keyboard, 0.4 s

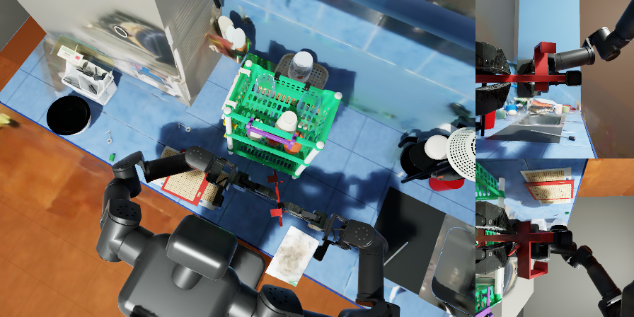R 160 1161 150, -90 9 43, -8 -100 5, 12. L 142 1163 177, 90 -9 -43, 8 100 -4, 12. Camera 1435, 0 96 27, 100 0 0

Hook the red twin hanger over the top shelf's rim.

R> a1 f1 x12 L> d1 z14
